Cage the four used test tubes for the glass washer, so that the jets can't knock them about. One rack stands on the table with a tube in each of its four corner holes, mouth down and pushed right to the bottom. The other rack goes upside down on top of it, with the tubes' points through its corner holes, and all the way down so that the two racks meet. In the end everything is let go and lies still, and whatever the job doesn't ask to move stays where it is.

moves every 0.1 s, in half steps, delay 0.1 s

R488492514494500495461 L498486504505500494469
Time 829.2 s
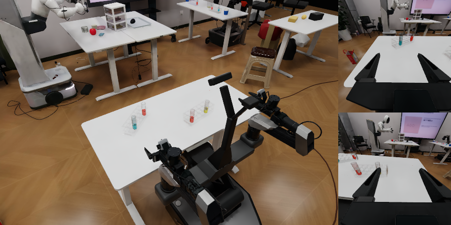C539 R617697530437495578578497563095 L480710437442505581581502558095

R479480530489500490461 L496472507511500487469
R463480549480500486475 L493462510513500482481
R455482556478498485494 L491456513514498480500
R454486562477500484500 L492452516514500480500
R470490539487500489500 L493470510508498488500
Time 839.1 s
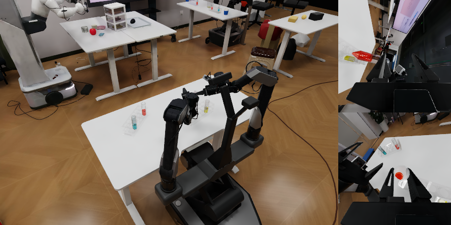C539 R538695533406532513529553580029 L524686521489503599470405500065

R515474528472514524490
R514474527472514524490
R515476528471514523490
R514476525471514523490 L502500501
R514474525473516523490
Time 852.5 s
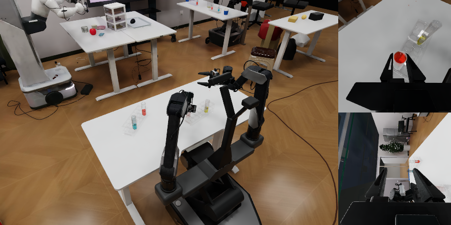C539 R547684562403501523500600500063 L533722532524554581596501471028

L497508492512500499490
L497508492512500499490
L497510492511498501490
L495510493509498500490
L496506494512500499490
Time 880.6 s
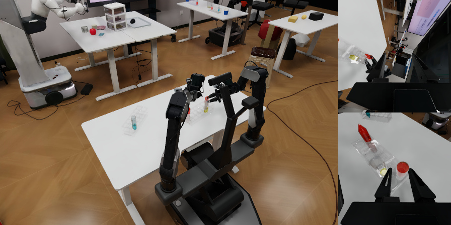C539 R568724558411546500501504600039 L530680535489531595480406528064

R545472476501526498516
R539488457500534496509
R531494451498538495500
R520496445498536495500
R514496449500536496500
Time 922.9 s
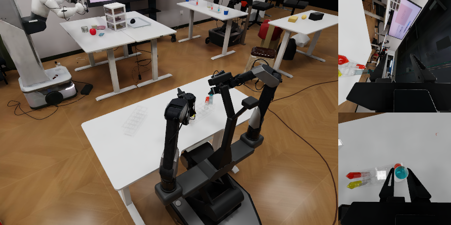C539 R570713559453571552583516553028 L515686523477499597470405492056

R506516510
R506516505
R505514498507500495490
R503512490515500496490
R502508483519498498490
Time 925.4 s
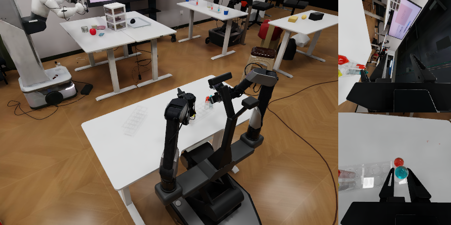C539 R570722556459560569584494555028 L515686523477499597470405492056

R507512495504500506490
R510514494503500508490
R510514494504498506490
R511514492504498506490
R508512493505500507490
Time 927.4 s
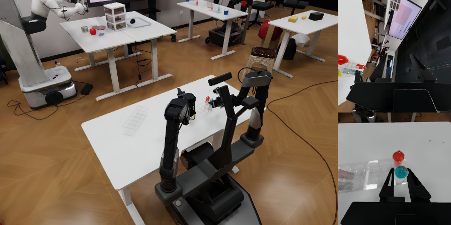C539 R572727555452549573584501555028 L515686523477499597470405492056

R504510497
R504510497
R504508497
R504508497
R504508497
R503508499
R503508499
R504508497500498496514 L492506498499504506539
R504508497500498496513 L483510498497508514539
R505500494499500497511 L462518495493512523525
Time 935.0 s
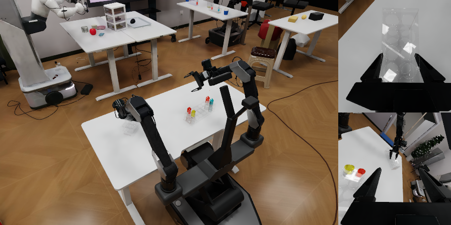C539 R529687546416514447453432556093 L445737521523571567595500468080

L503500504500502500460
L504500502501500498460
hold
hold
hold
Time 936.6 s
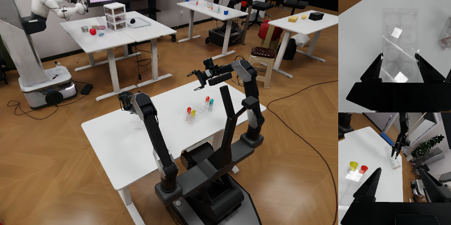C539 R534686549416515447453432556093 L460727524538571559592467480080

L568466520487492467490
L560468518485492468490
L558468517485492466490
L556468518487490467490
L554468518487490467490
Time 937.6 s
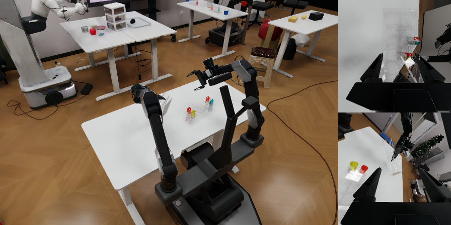C539 R534686549416515447453432556093 L489715532568553550554417513080

L542468514487490467490
L539462512489490468490
L539460512489492468490
L538460510490492466490
L535462510490490466490
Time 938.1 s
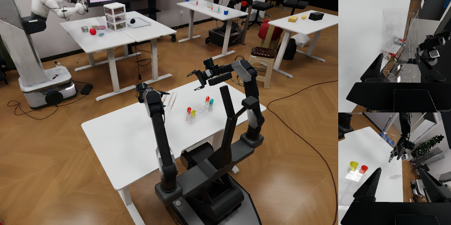C539 R534686549416515447453432556093 L499709536577538551524408531080

L531462509489490468490
L530462508491490469490
L530460508492490467490
L529462505492492467490
L524464505491492469490
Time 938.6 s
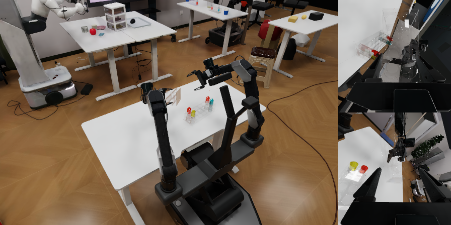C539 R534686549416515447453432556093 L506703539581520555491412547080

L522464506491490469490
R492502494 L519462507493490470490
R481504489 L517462506493488470490
R477506484 L511468505495490478490
R478508482 L505478503500494487490
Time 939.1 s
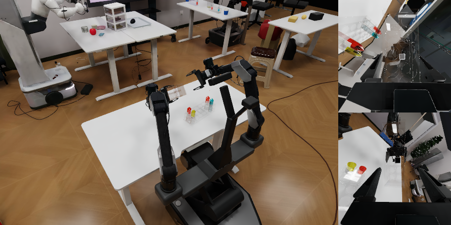C539 R532685548416514448454431556093 L511697540580505560463425555080

R480508486 L501482503500496491490
R482510487 L500486504500496491490
R484512488 L500486504500494491490
R486512488 L500486504501494494490
R487510491 L499486502503496495490
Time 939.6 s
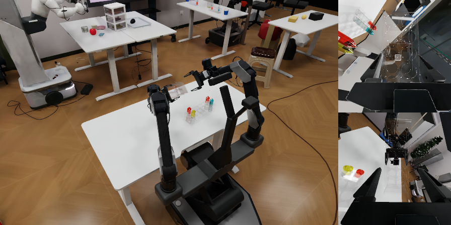C539 R529686546416514448454431555093 L512696541579501562456431557080

R487510491 L499484502503496495490
R489508495 L496488503
R494506495 L496488503
R496506498 L496488503
R496506498 L496488503
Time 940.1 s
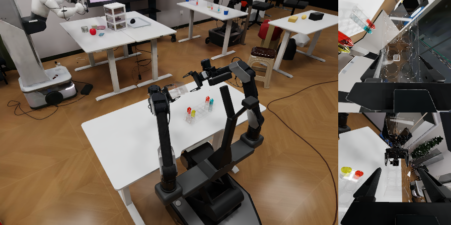C539 R527686545416514447454431555093 L512695541578499562453433557080

R496506498 L496488503
R496506498 L496488503
R498506499 L497490501
R498504499 L498492499
L498494499
L498494499
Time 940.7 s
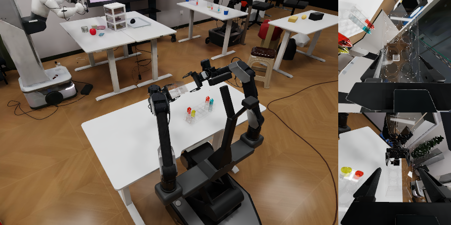C539 R527687545416514447453431556093 L512694541578498563453432556080

L498496499
hold
hold
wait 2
R491504500501502498500
R482508500502504496500
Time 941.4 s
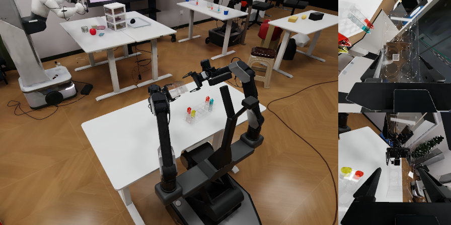C539 R526687545416515448453432556093 L512694541578498563453431556080

R471510490
R466508483
R478504487
R481502489
R480500490
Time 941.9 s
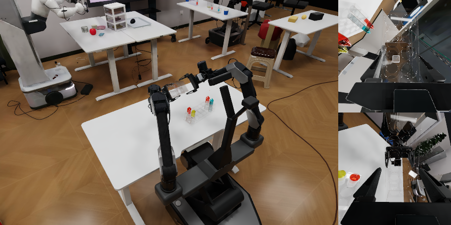C539 R521689543415516449453433557093 L512694541578498563453431556080

R478500487
R483502489
R487502491
R488500492
R487500491
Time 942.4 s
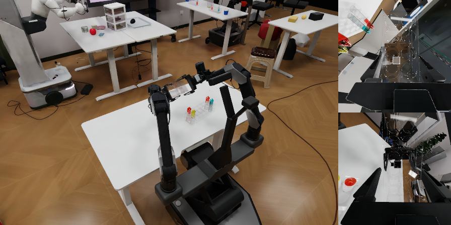C539 R517690540416516449453432557093 L512694541578498563453431556080

R486500493
R489500495
R495500497501500498460
R498498499501500498460
R501498498500500500460
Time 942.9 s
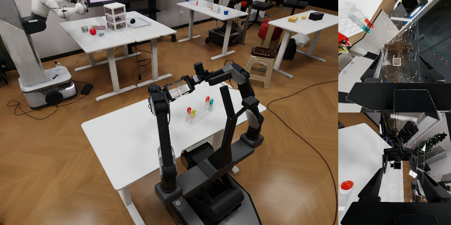C539 R515690539416517449452433557081 L512694541578498563453432556080

R501500498500500500460
R501498498502500501460
hold
hold
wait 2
L500500500500500500516
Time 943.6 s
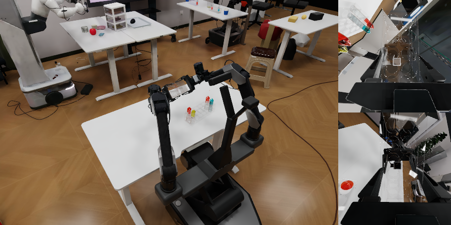C539 R515690539416517449453432556081 L512694541578498563453432556080

L500500500500500500516
L500500500500500500514
R501494503 L500506500
R501494503 L500506500
R502494501 L500506500
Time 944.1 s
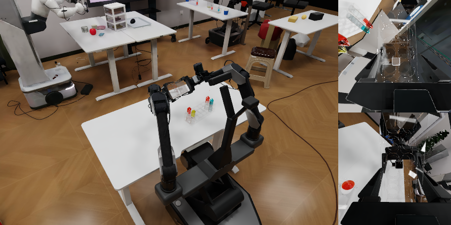C539 R514692539416518450452434557081 L512693541577498563453431555094

R500494500 L500506500
R501496503 L492506494
R502496501 L485504486
R504494500498500499490 L464504469
R512494499499500497490 L445500457
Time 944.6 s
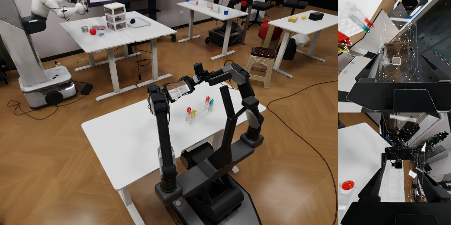C539 R514691539416518449452433557081 L510694538578498562454431556094

R512496499 L451498467
R530490497499504488490 L450498466
R549492495499506479490 L445500457
R556484494499506479490 L443500457
R563480495499508475490 L446500465
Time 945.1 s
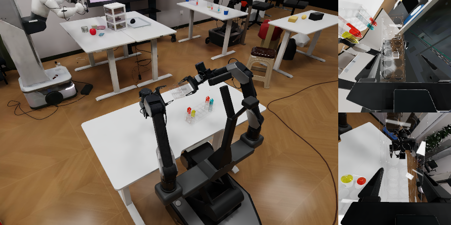C539 R523690537417527450445440558081 L497694529578498563453431556094

R572488495498510468490 L456500467
R555490498498508477490 L469500478
R552492499498508477490 L483500489
R561504499498508468490 L495500496
R567508500497510461490
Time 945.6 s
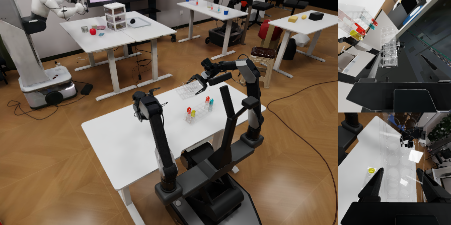C539 R538690536424547455436457563081 L491694525577498563453431555094

R559506502497510461490
R551516505497510461490
R543526508496510462490
R535536510494510462490
R528538511495508464490
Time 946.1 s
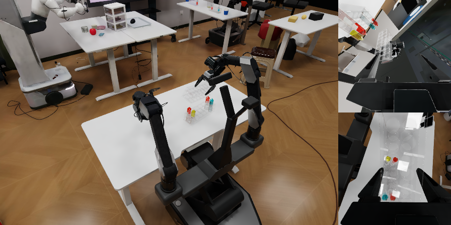C539 R550694537440569460431480569081 L491694525578498563453431555094

R516528508497506474490
R510526507497506479490
R508522506498504481490
R506524505495504482490
R505522503496502485490
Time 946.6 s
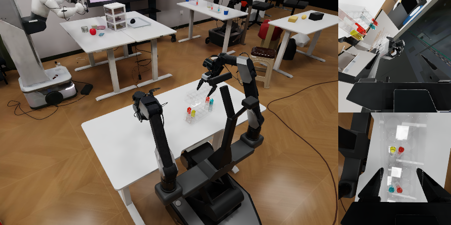C539 R553700539451578461431493572081 L491694525578498563453431555094

R504520502498502486490
R503514499498502490490
R503516499496502489490
R504518500497502487490
R502516501496500489490
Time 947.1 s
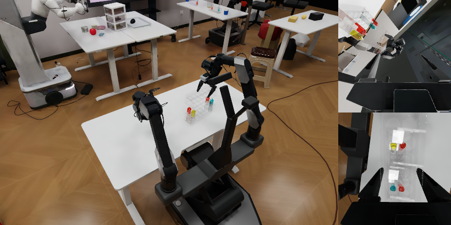C539 R554703540456581462433499574081 L491694525578498563453431555094

R501510498498500495490
R502506496
R504504497
R504502495
R504502495
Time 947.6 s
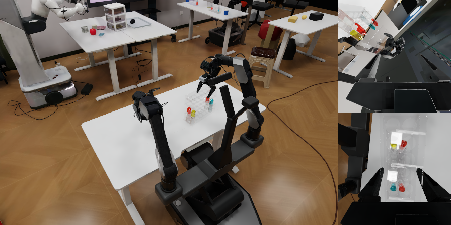C539 R553704541458582461433500574081 L491694525578498563453431555094

R502502496
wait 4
R501506503
R502510505
R502508505
R503510508
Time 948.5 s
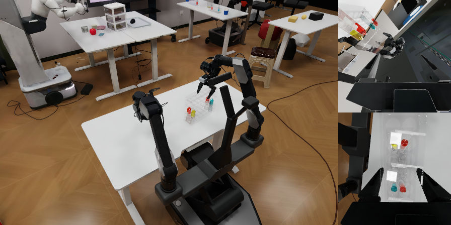C539 R554706540459582461433502574081 L491694525578498563453431555094

R502510510
R502510510500502500490
R501512507
R499514506
R500512504
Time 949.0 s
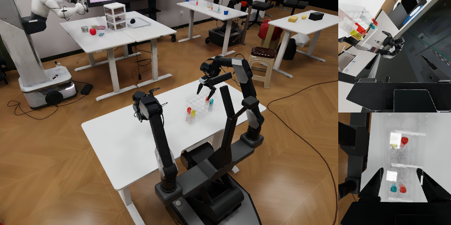C539 R554708541459582461433502574081 L491694525578498563453431555094

R502512505
R500514504
R500512504
R501512503
R501514503
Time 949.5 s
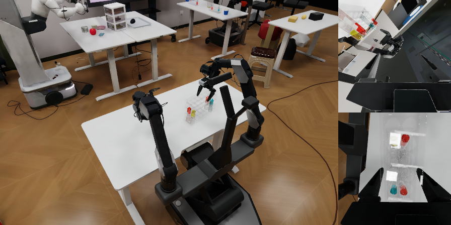C539 R554711541459582461433502574081 L491694525578498563453431555094

R501514503
R501512503
R500514504
R500512504
R501512503
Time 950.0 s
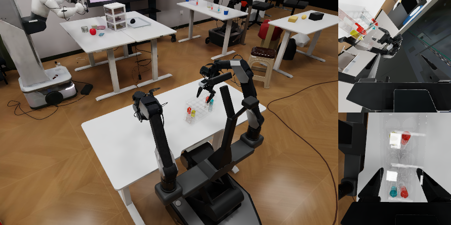C539 R554715541459582461433502574081 L491694525578498563453431555094

R501514503
R501512503
R501514503
R500514504
R500512504
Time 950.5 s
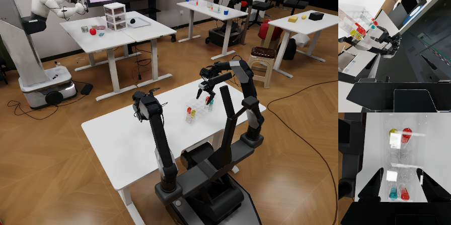C539 R554718541459582461433502574081 L491694525578498563453431555094

R502514505
R502516505
R502514505
R503514504
R504518506
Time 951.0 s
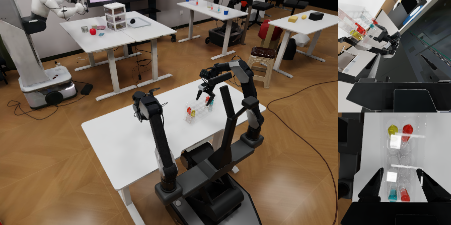C539 R554720541458582461433500574081 L491694525578498563453431555094

R504518506
R505522507
R500500500500500500490
hold
hold
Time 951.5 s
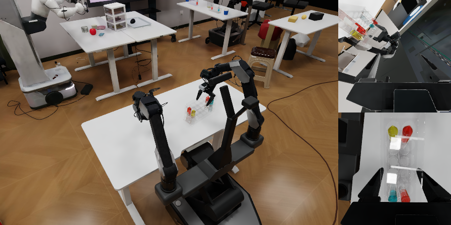C539 R554720541457581461433500574081 L491694525578498563453431555094

R499504502
R499504502
R499504502500500500514
R499504502500500500514
R500502500500500500512
